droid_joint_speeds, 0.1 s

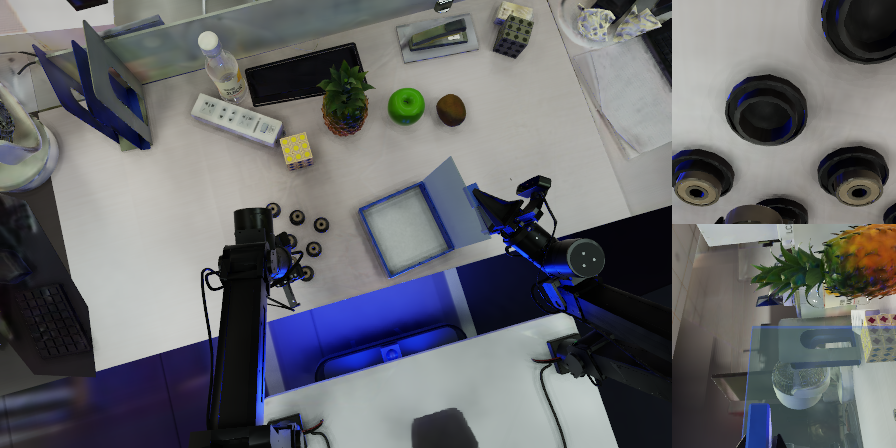R joints 13 85 16 73 -21 97, 348 -151 174, 82 57 5, -2 12 -99, 8. L joints -10 103 75 -57 11 -108, 331 203 49, 0 -20 -98, 99 12 -3, 21. Camera 274 132 882, 13 -4 -99, -26 -96 1

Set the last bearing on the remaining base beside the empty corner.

[0.00, 0.00, 0.00, 0.00, 0.00, 0.00, 1.00, 0.11, -0.02, -0.13, 0.10, 0.00, 0.10, 0.89]
